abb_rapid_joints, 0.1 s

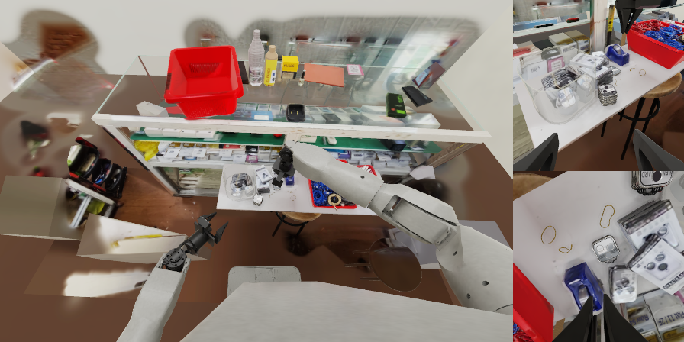R joints -43 -28 69 77 44 17 76, 572 -75 167, 1 0 -100, 44 90 1, 9. L joints -39 23 1 -110 9 -3 29, 347 208 200, 74 -58 -34, -61 -79 0, 66. Torso joints -125. Base. Head 0 60. Camera 160 59 930, 50 0 -87, 0 -100 0
T_ROB_R: MoveAbsJ [-43.0,-28.2,69.3,77.2,43.6,17.2,75.8], vmax, fine, tool0;
T_ROB_R: g_MoveTo 9.4;
T_ROB_L: MoveAbsJ [-38.8,22.7,0.8,-109.7,9.4,-2.9,28.6], vmax, fine, tool0;
T_ROB_L: g_MoveTo 66.1;
Set_torso [-125.1];
Set_base [0.0,0.0,0.0];
Set_head [0.0,59.7];

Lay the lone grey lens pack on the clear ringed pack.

T_ROB_R: MoveAbsJ [-43.0,-28.1,69.4,76.2,44.2,17.5,75.4], vmax, fine, tool0;
T_ROB_R: g_MoveTo 9.2;
T_ROB_L: g_MoveTo 65.7;
